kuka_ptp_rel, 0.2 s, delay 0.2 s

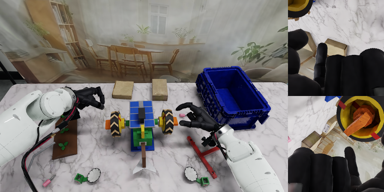R joints -76 -69 80 -57 -14 -42 14, 511 -162 128, -4 100 1, -99 -4 13, 55, tips -32 -120 203, -19 -188 200, -30 -137 94, -13 -136 82, 2 -128 80. L joints 55 -48 -45 -81 10 15 -20, 561 160 152, -12 -79 -60, 89 19 -42, 26, tips -33 149 185, -22 173 181, -29 139 86, -18 136 76, 1 130 70. Camera 86 -10 715, 68 0 -73, -1 -100 0

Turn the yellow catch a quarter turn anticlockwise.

R: GRIP(57.6)
L: PTP_REL {A1 0.70, A2 1.33, A3 0.28, A4 -1.65, A5 3.32, A6 -4.41, A7 4.41}
L: GRIP(24.9)
